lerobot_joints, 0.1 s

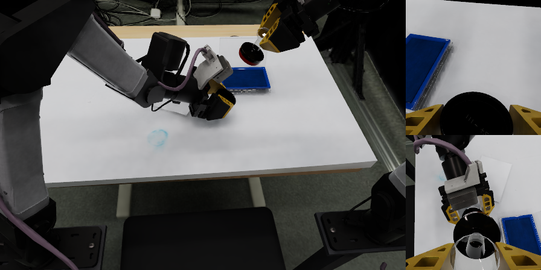R joints 15 93 86 -64 -40 -60, 311 -112 225, 7 69 -72, 99 -12 -2, 32. L joints -37 113 51 28 38 20, 312 -48 61, 16 -88 -44, -98 -20 3, 53. Camera -157 55 549, 59 -7 -80, -7 -100 4
{"right_j1.pos": 15.3, "right_j2.pos": 93.4, "right_j3.pos": 86.3, "right_j4.pos": -63.9, "right_j5.pos": -40.0, "right_j6.pos": -60.2, "right_grip.pos": 34, "left_j1.pos": -36.8, "left_j2.pos": 113.0, "left_j3.pos": 51.4, "left_j4.pos": 28.0, "left_j5.pos": 37.7, "left_j6.pos": 20.2, "left_grip.pos": 57}

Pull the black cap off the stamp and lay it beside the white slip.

{"right_j1.pos": 15.4, "right_j2.pos": 92.6, "right_j3.pos": 83.4, "right_j4.pos": -58.3, "right_j5.pos": -36.0, "right_j6.pos": -52.0, "right_grip.pos": 0, "left_j1.pos": -34.0, "left_j2.pos": 115.9, "left_j3.pos": 54.7, "left_j4.pos": 22.0, "left_j5.pos": 45.8, "left_j6.pos": 28.2, "left_grip.pos": 14}
